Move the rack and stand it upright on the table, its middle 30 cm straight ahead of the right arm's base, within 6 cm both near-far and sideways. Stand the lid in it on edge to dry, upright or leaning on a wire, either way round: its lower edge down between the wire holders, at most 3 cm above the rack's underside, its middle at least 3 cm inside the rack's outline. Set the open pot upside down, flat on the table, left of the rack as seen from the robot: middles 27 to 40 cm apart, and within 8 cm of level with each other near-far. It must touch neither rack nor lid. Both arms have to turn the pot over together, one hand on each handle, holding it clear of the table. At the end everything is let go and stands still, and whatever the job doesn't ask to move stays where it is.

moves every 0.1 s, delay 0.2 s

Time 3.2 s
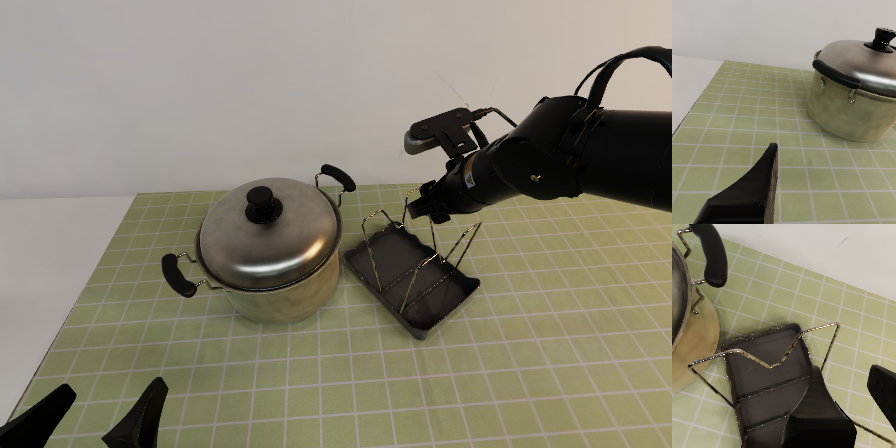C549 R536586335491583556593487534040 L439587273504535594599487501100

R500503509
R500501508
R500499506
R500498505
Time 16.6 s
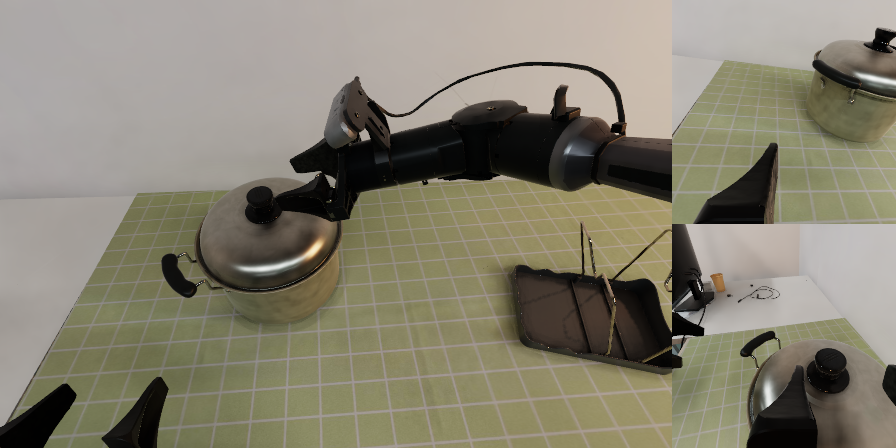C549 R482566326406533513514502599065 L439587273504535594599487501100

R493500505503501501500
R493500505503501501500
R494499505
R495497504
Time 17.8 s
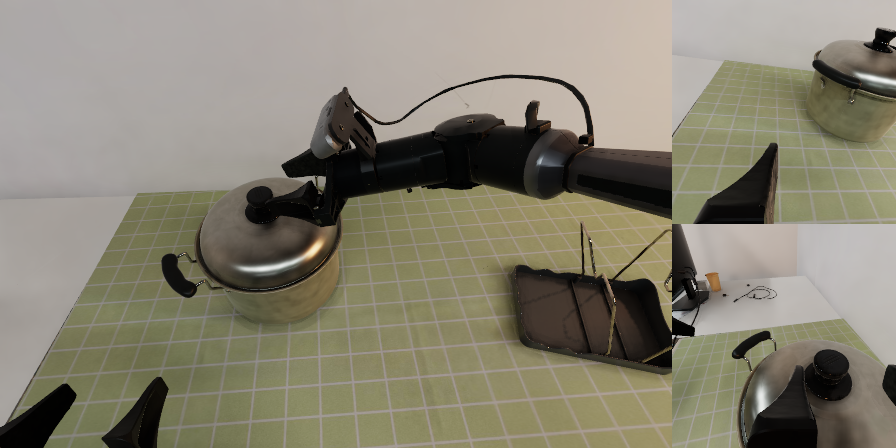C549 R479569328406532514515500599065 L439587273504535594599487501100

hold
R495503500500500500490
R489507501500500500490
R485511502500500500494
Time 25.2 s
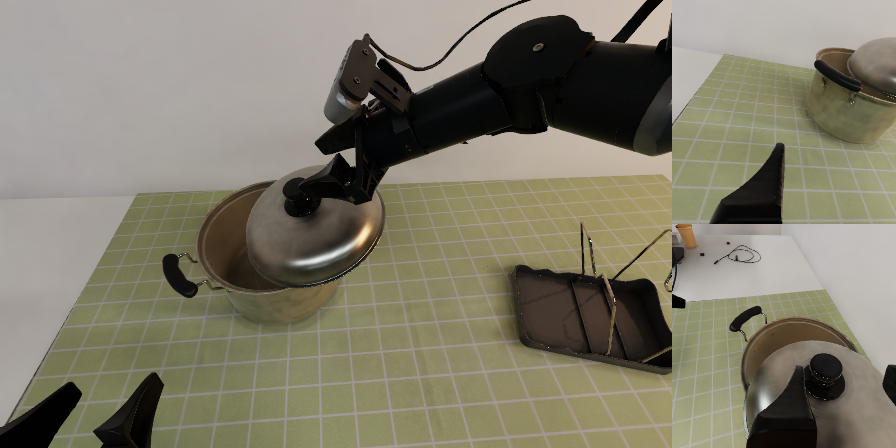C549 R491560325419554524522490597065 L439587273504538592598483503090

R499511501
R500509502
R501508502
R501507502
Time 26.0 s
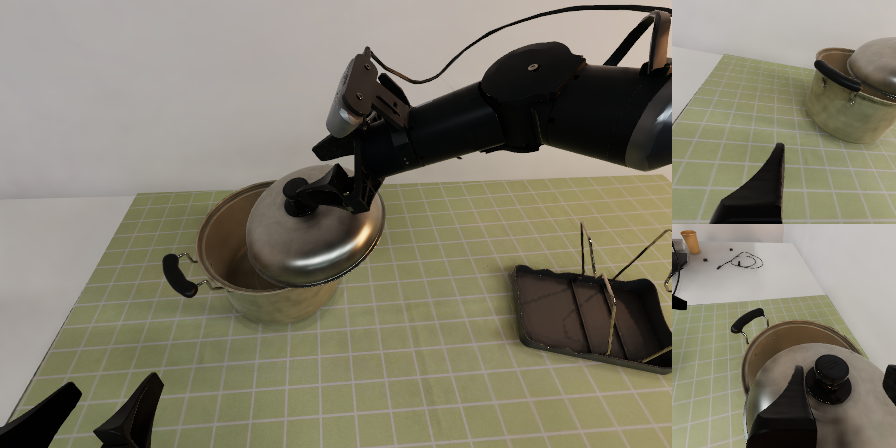C549 R490562325417550524521489597065 L439587273504538592598483503090

R500504501
R500504501
R500503501
hold
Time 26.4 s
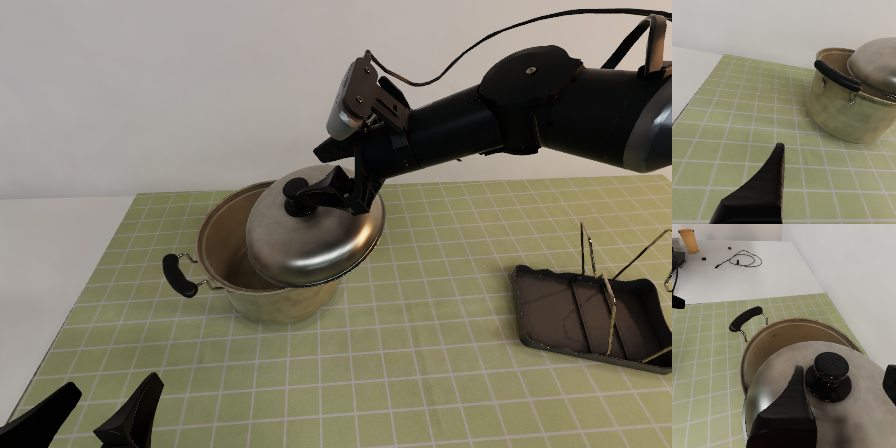C549 R491563325417551524522490597065 L439587273504538592598483503090

hold
hold
hold
hold
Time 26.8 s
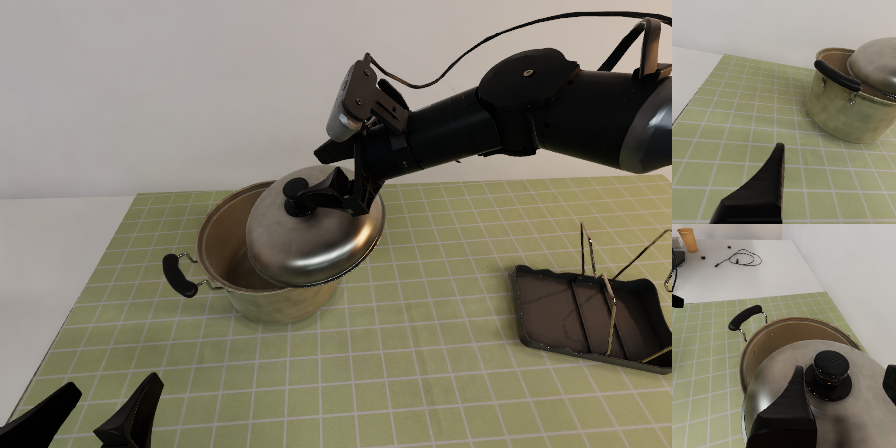C549 R491563325417551524522490597065 L439587273504538592598483503090

R496505501500500499489
R492510502499500499489
R488513503499500499494
R487511503
R486507502
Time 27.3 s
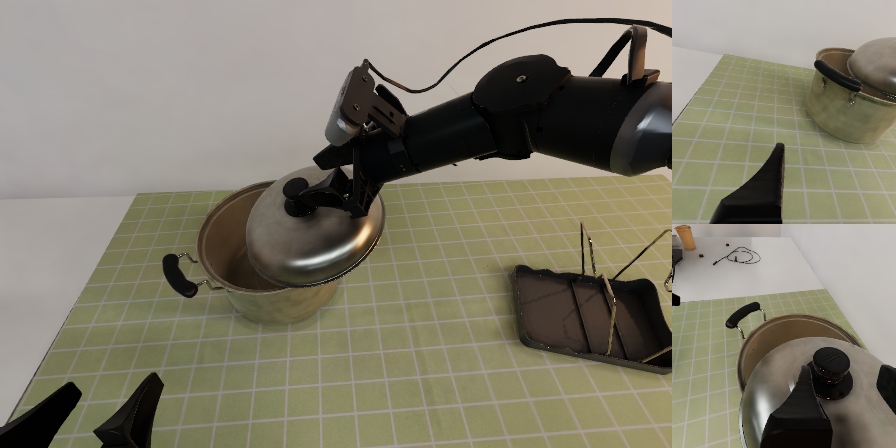C549 R490567327418552524523491597055 L439587273504538592598483503090

R489503501
R490500501
R491499501
R490499501
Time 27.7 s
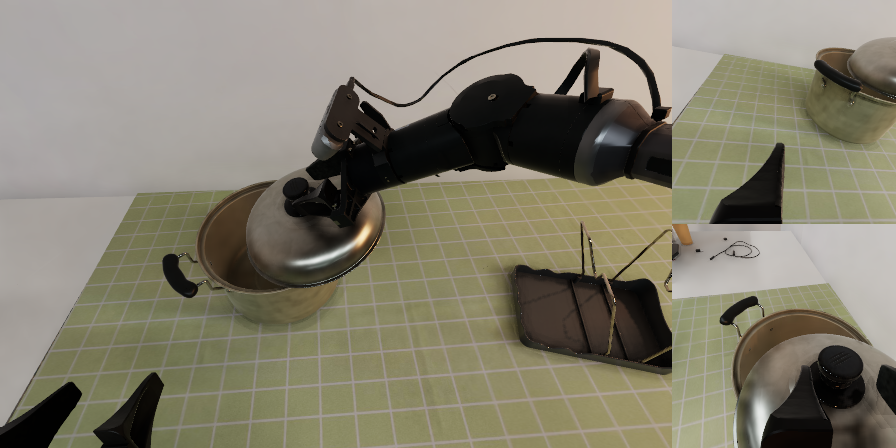C549 R487571327419553524523492597055 L439587273504538592598483503090

R490499501
R490499501
R490498501
R492497500501500501460
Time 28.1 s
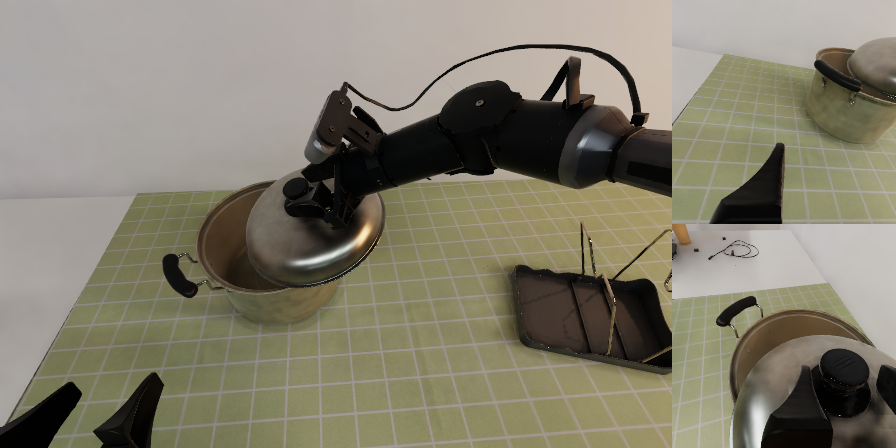C549 R485572328419553524523492597055 L439587273504538592598483503090

R494496499501500501460
R496495499501500501460
R497495500501500500464
R497495500501500500464
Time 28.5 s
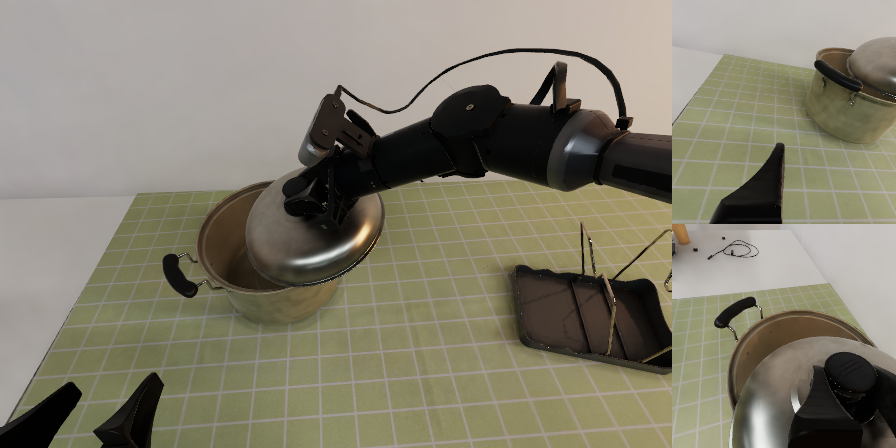C549 R484573328419553524523492597036 L439587273504538592598483503090

R497495500501500501464
R498495500
R498495500
R498495500
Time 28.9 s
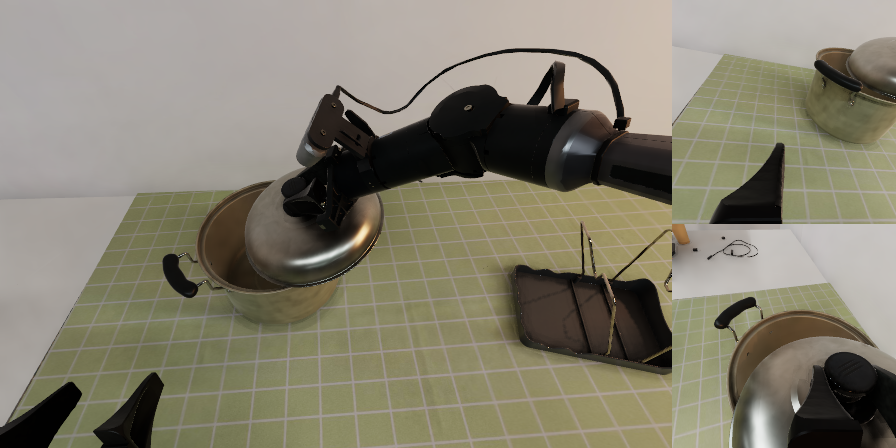C549 R484573328419553524523492597036 L439587273504538592598483503090

R499495500
R499496500
R500496500
R500496500
R500496500
R500497500
R500497500
R500498500
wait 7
R500499500501500500514
R500499500501500500510
R500499500500500500509
R500504499
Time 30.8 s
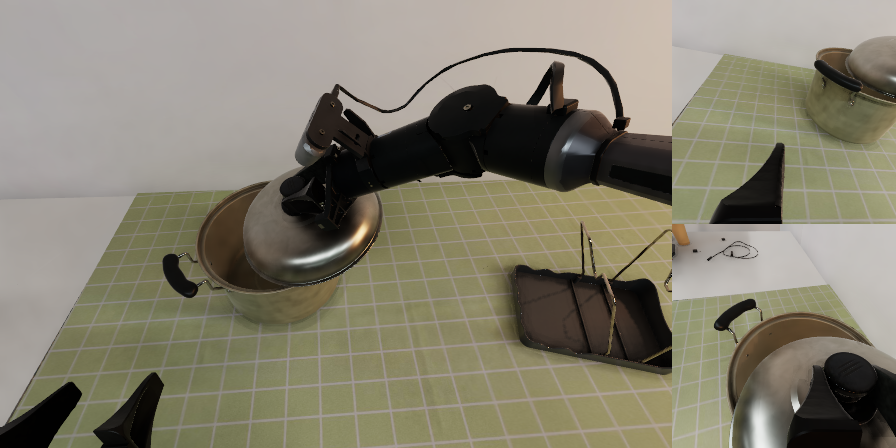C549 R483572328418552525523491597041 L439587273504538592598483503090

R500509498
R500509498
R498508499
R495506500
R493505500
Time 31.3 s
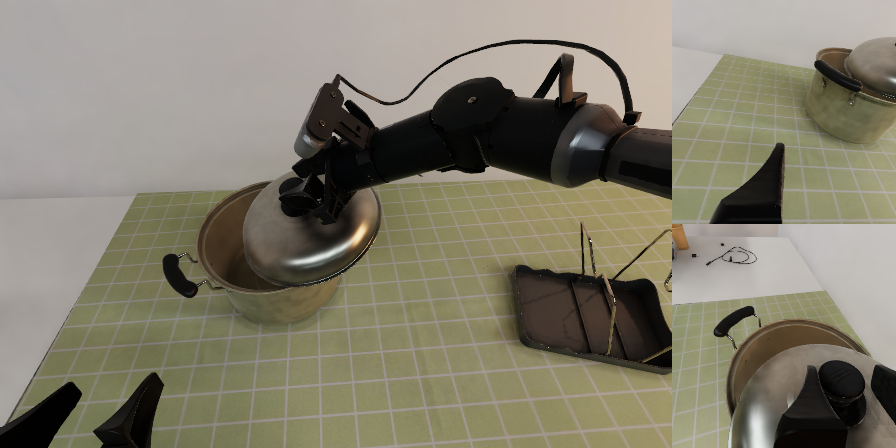C549 R483570329418551526524490597046 L439587273504538592598483503090

R494505500
R497506500
R499506500499499499460
R500506500499499499460
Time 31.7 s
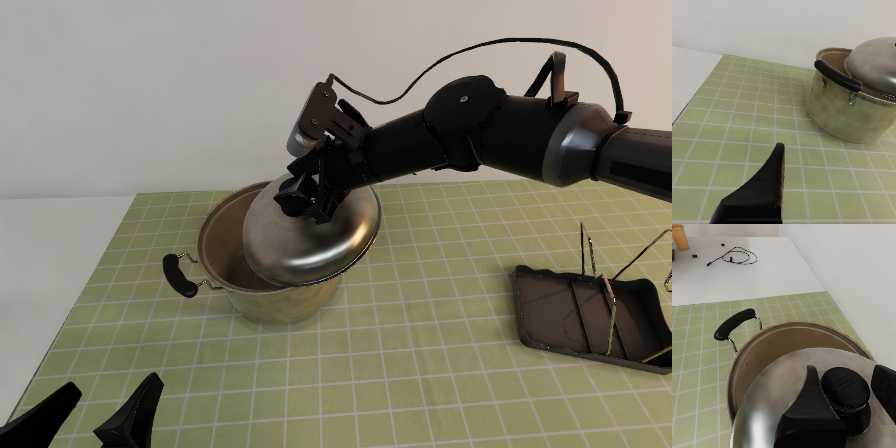C549 R481569328418551525524490597046 L439587273504538592598483503090

R500506501499499499464
R500506501499500499464
R500505501499500499464
R501505500
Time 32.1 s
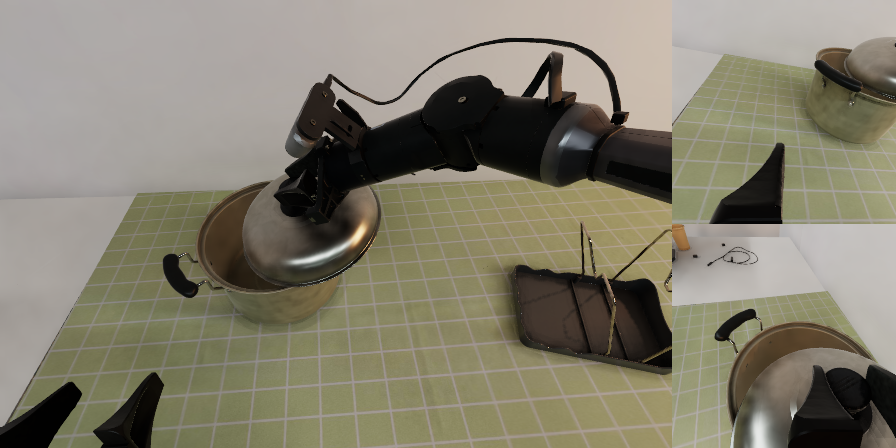C549 R481569328418551525523490597036 L439587273504538592598483503090

R501505500
R500505500
R500505500
R501504500
R501504500
R500504499
R500504499
R501504500
R501503500
R500503499
R500503499
R500503500
R501503500
R500503500
R500502499
R500502499
R500502500
R500502500
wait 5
R500501500500500500514
R500501500500500500511
R500501500500500499510
R500490500
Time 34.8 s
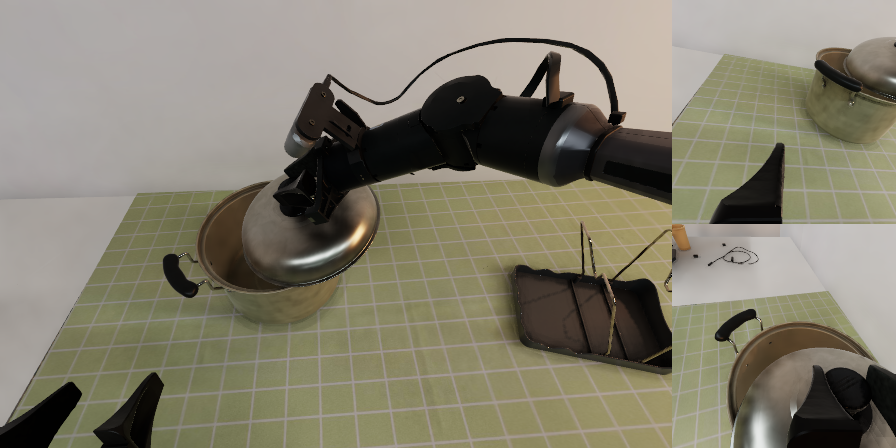C549 R481571328418553524523491597041 L439587273504538592598483503090

R499483501503500502500
R499484501504500502500
R499485501503500502500
R500486501503500502500
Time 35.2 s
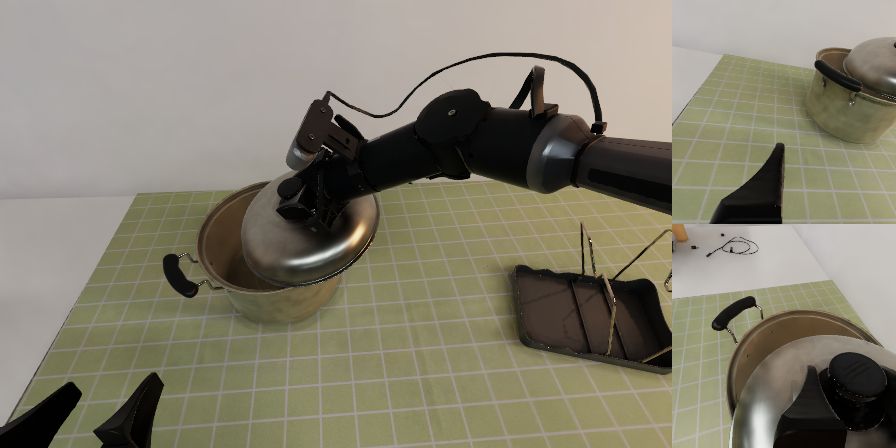C549 R481575328420555523523493597046 L439587273504538592598483503090

R500488501503499502500
R500492500
R499496500
R499498500
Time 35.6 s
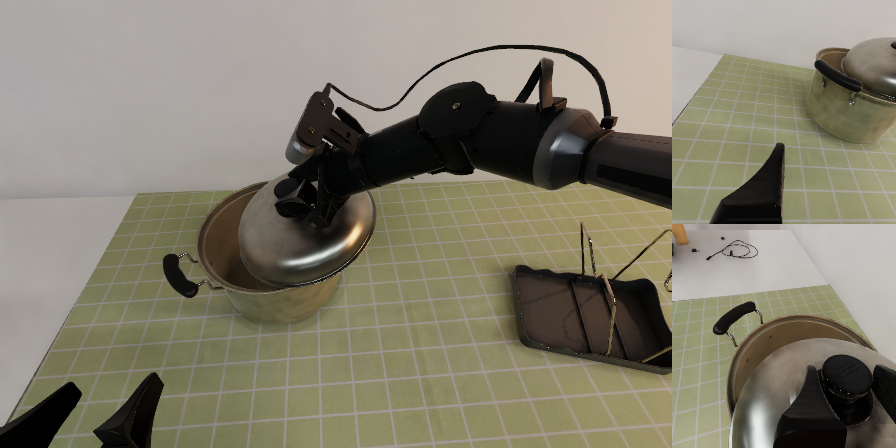C549 R481572328419553524523491597046 L439587273504538592598483503090

hold
hold
hold
hold
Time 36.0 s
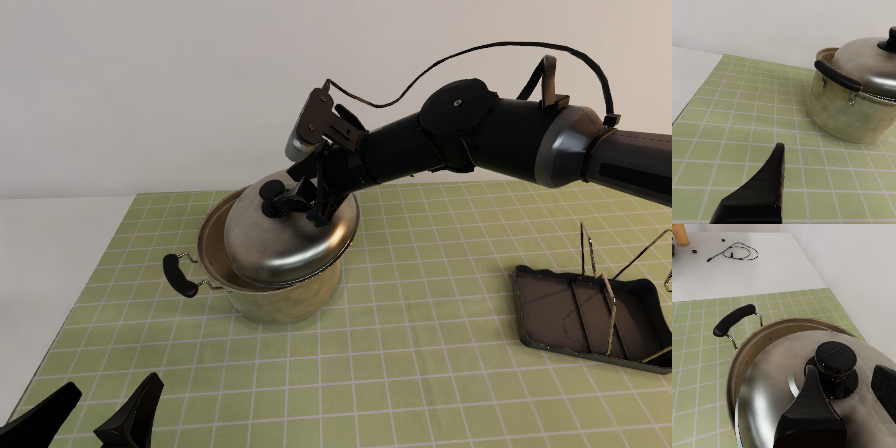C549 R481571329419553524523490597046 L439587273504538592598483503090

hold
R494503501499500500508
R490505502500500500508
R491506502499501500505
R490511501
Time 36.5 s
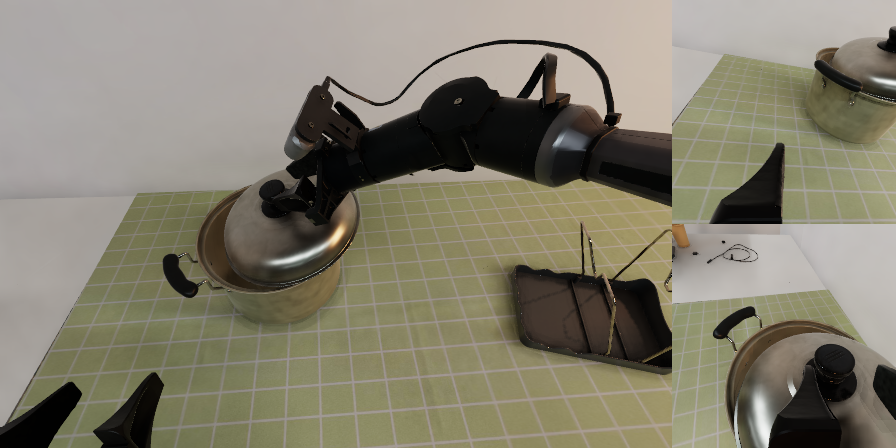C549 R480569329418551525523489597053 L439587273504538592598483503090

R490512502
R490512504
R491512504
R494511504
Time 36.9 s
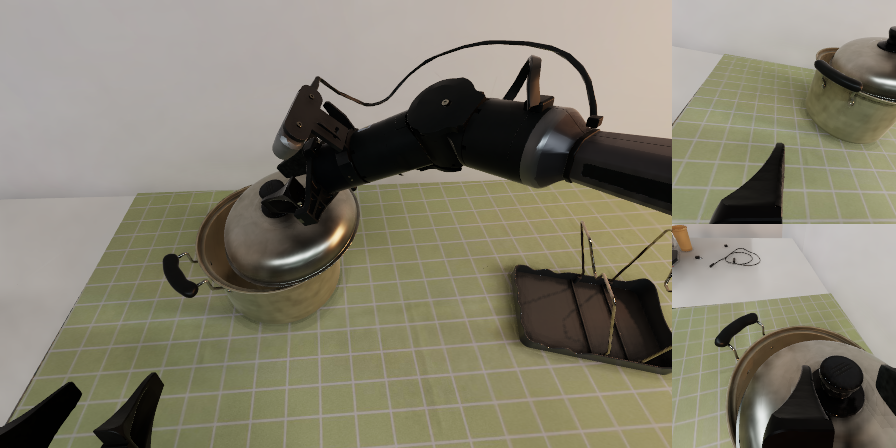C549 R477570329417551524522491597054 L439587273504538592598483503090

R494511504
R494511505
R495510505
R497510504
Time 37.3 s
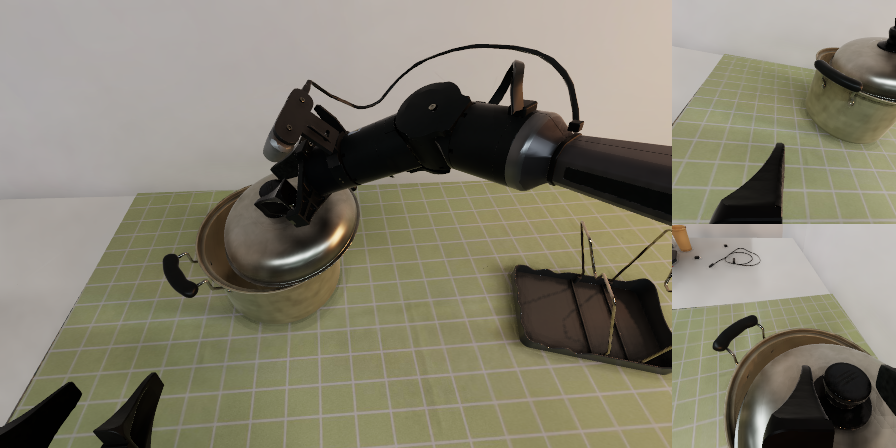C549 R475571329417551524522491597054 L439587273504538592598483503090

R499509503
R499509503
R500509503
R500508503
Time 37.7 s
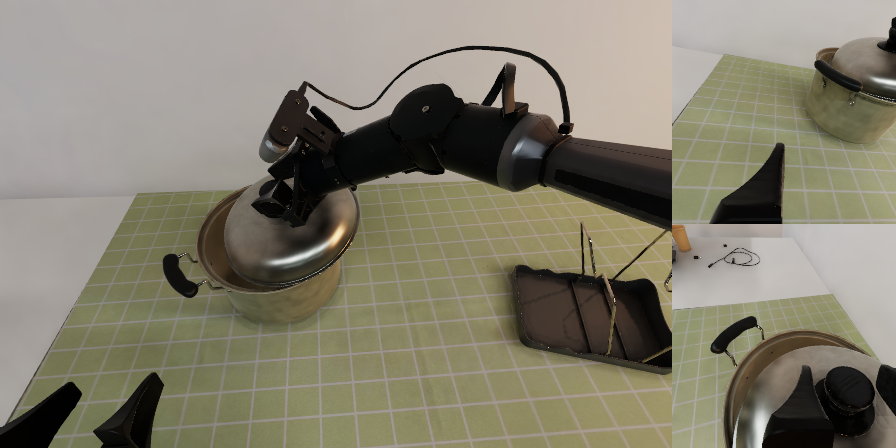C549 R474572329417551524522491597054 L439587273504538592598483503090

R500507502
R500505501
R500502501
R500501500
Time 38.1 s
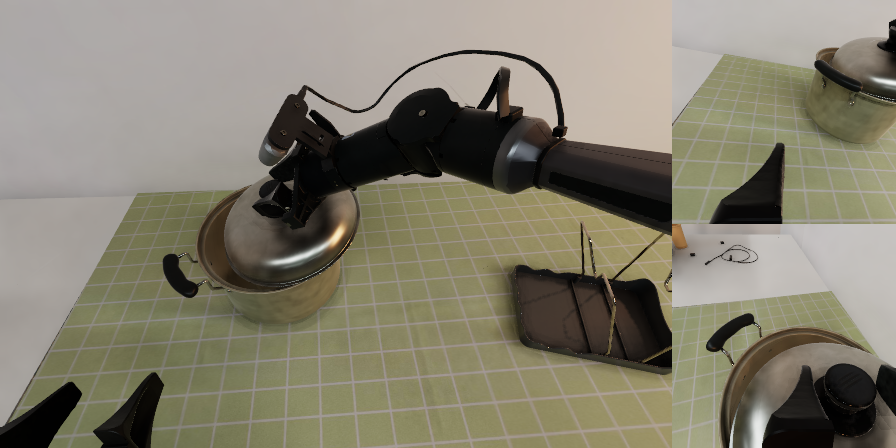C549 R474573330418552524523491597054 L439587273504538592598483503090

hold
hold
hold
R500500500500500500460
R500500500500500500460
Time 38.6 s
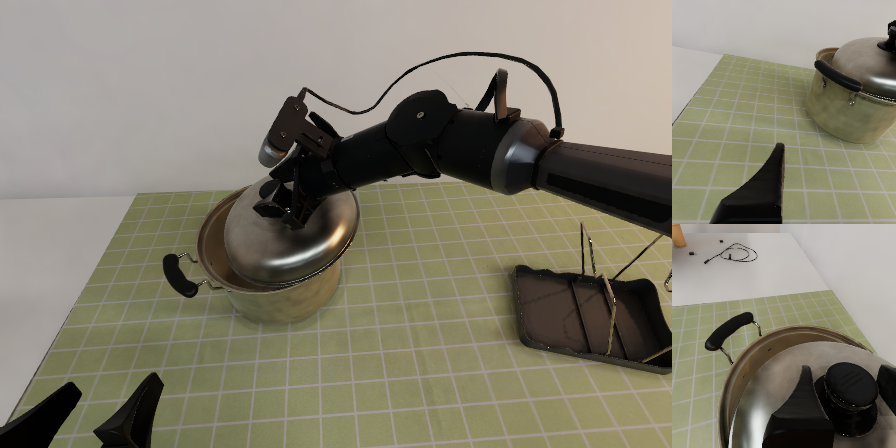C549 R474574330419553524523491597054 L439587273504538592598483503090

R500500500500500500460
R500500500500499500464
R500500500500500500464
R500500500500500500464
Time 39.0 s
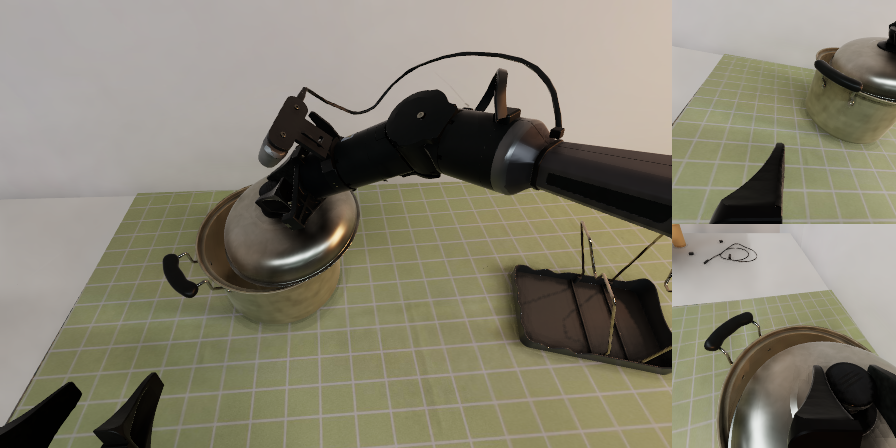C549 R474574330419553525523491597036 L439587273504538592598483503090

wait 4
R500496500
R501492500
R502483499
R503474499
R503466499
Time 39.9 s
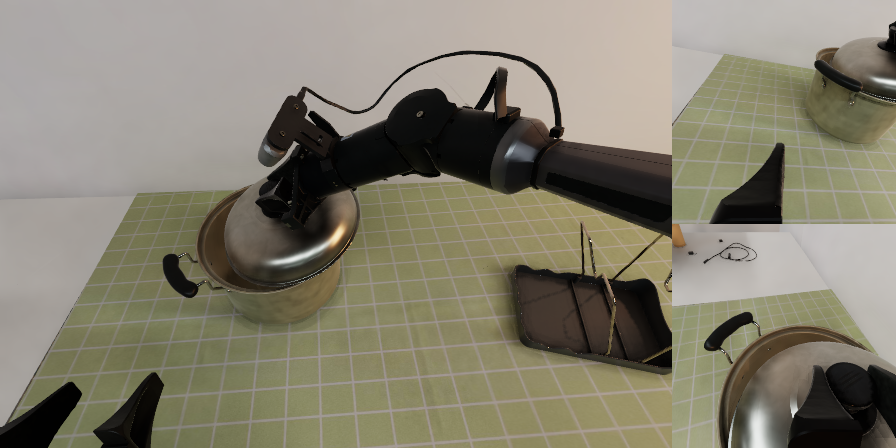C549 R474574330419554524523491597036 L439587273504538592598483503090

R503461500
R503466500
R502473499502500502490
R502479499503500502490
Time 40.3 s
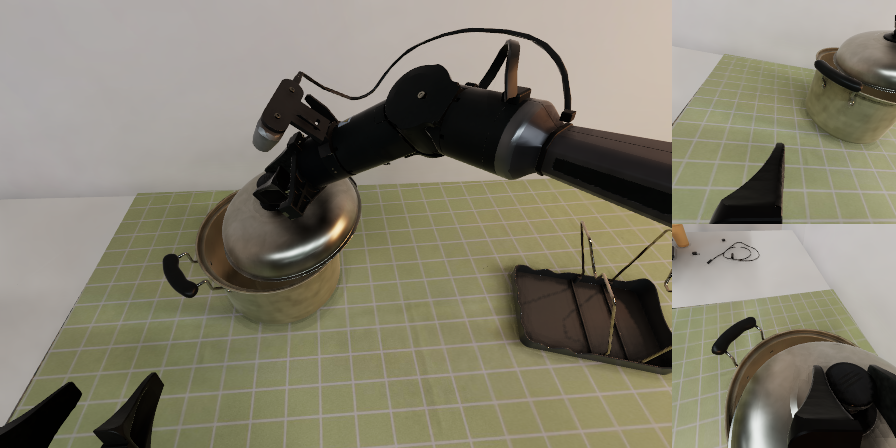C549 R474568330420555523522492597036 L439587273504538592598483503090

R502481500503500503490
R502481500503500503490
R501482500503501503490
R501484500502501503490
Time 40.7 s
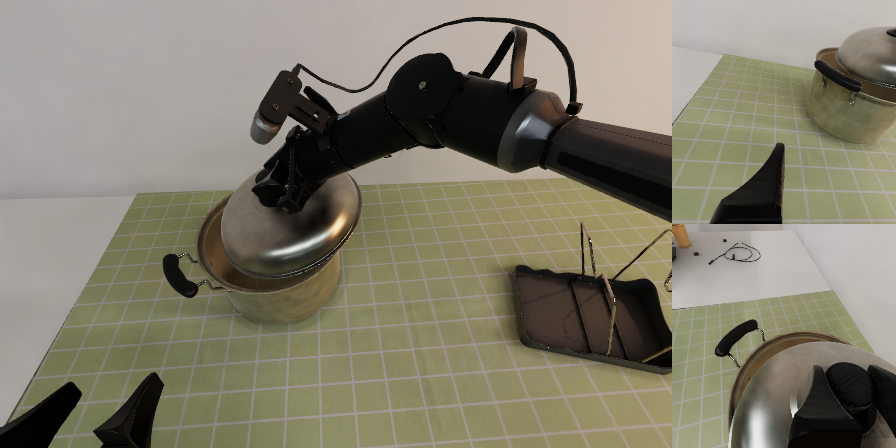C549 R474568329420556522522492597036 L439587273504538592598483503090

R501488501
R500494501
R500498502
hold
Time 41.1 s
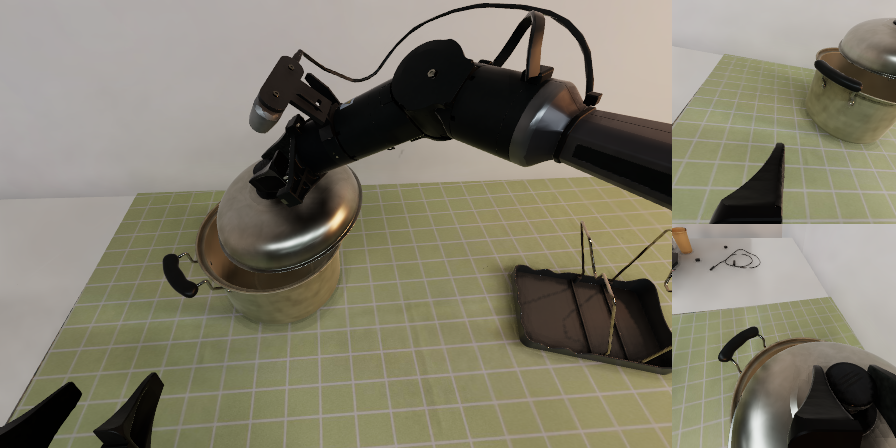C549 R474564329419554523522491597036 L439587273504538592598483503090

hold
R506488501
R513476500501500499490
R525473498502502495490
R536476495502503490490
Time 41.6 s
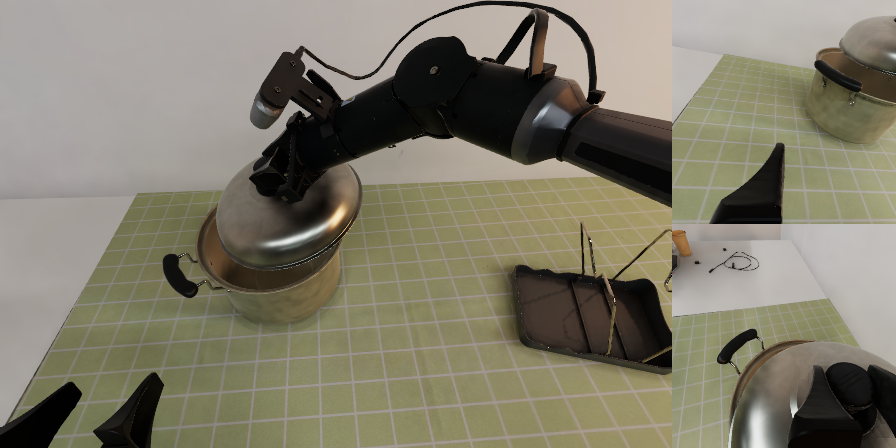C549 R476561330418553524523491597036 L439587273504538592598483503090

R541483494502504487490
R531494495500503489490
R532501495500504488490 L501499501498499498491
R536505494500505487490 L502497502497498495491
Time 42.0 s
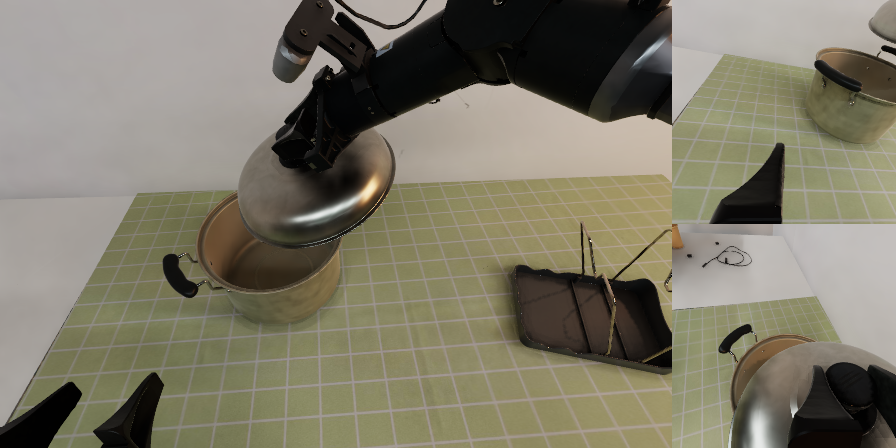C549 R487550329424558530526484595036 L439587273504538592598483503090

R544505493500506485490 L502496503495498493495
R536504495500505488490 L502497502496498495500
R537504495501505487490 L503498503494498493491
R539505494501506486490 L504498504493497490491
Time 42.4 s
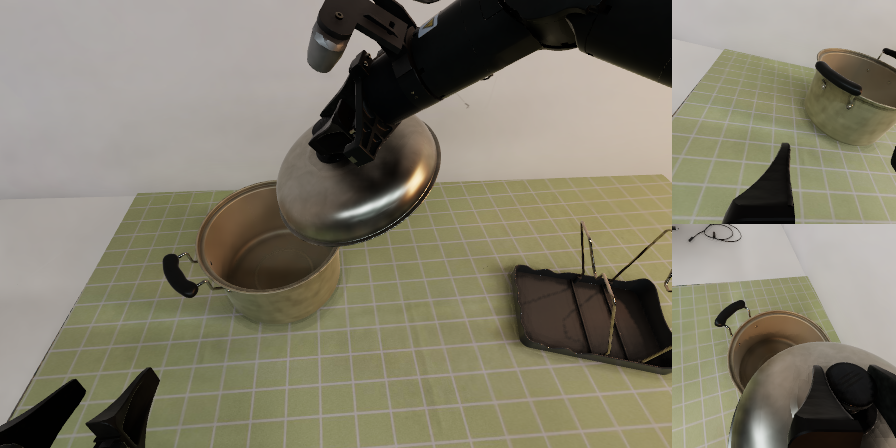C549 R496549327432565534528480594036 L440585274504540591597478505081

R545506493501507484490 L505497506492496488495
R537506495500506487490 L504497505494497491500
R538507495501506487490 L504498506493497490490
R541508494501507487490 L505498507492497489490
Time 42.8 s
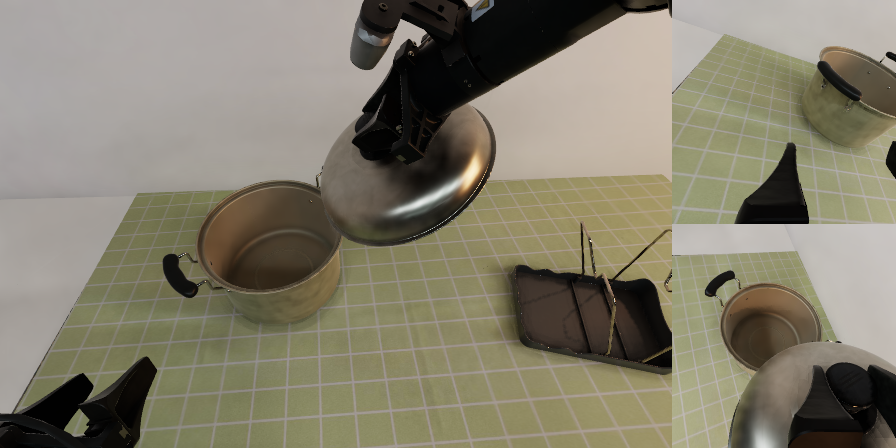C549 R508547325443571540530473591036 L440584275505546589595469510073

R547508492501508485490 L505497509491497487495
R538507495501507488490 L504498507493497489500
R538507495501507487490 L504498508494498488491
R541508494501507486490 L504499509494498487491
